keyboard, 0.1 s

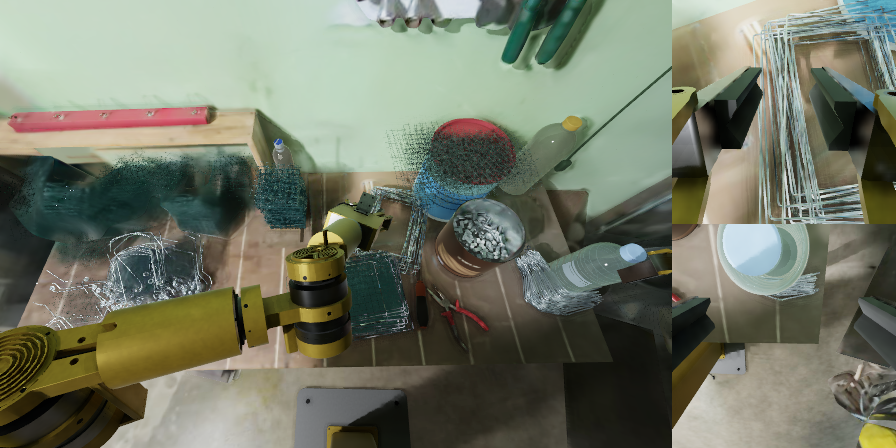R 501 449 111, -1 100 0, 100 1 3, 91. L 71 573 301, 26 77 57, 91 0 -41, 33. Camera 663, -2 91 42, 100 2 0

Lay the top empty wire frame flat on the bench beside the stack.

L> w1 x21
